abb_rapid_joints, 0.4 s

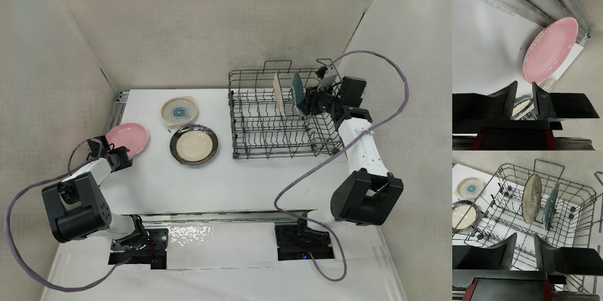R joints -13 86 77 -21 -31 -17, 437 -325 266, 84 34 -43, 38 -93 0, 40. L joints 23 83 39 -10 1 -90, 333 405 56, 53 22 -82, 76 31 57, 35. Camera -116 0 857, 51 -3 -86, -3 -100 1
T_ROB_R: MoveAbsJ [-13.1,86.2,77.2,-21.2,-31.3,-17.0], vmax, fine, tool0;
T_ROB_R: g_MoveTo 39.7;
T_ROB_L: MoveAbsJ [22.7,83.3,38.7,-10.3,0.6,-89.5], vmax, fine, tool0;
T_ROB_L: g_MoveTo 35.1;

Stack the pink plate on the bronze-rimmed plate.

T_ROB_R: g_MoveTo 40.5;
T_ROB_L: MoveAbsJ [22.7,89.5,38.3,-3.1,1.0,-89.3], vmax, fine, tool0;
